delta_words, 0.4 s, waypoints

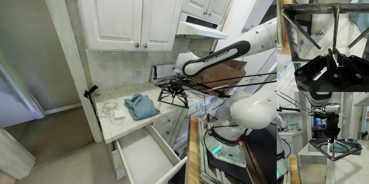R 322 388 622, 2 100 -2, -93 3 37, 9. Camera 527, 3 50 86, 100 -6 0

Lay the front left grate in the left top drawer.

R left 109 up 26 near 153 ccw 24 tipleft 2 close 9
